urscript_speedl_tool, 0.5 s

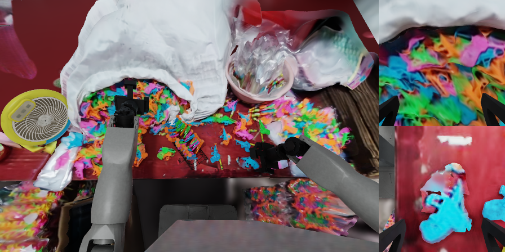R 295 826 195, -43 90 -3, -1 3 100, 83. L -242 710 445, -10 61 78, 99 15 0, 89. Base. Head 0 66. Camera 862, 0 91 40, 100 0 0

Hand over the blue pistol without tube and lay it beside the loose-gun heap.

speedl(in_tool([-0.024, 0.005, 0.024, 0.00, 0.00, 0.01]), a=5) # right
rq_move(19) # right
speedl(in_tool([0.000, 0.000, 0.000, 0.00, 0.00, 0.00]), a=5) # left
rq_move(4) # left
set_base([0.000, 0.000, 0.000])
set_head([0.00, 0.00])
